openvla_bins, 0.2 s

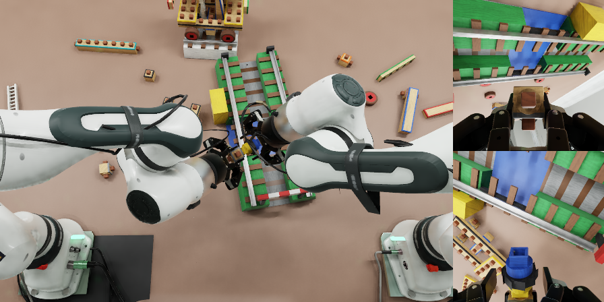R 62 -10 880, -43 28 86, 49 87 -3, 61. L 26 10 871, 49 -25 84, -48 -88 1, 32. Camera 1035, -1 -35 -94

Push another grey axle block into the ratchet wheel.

132 126 123 128 128 128 175 128 128 128 128 128 128 0
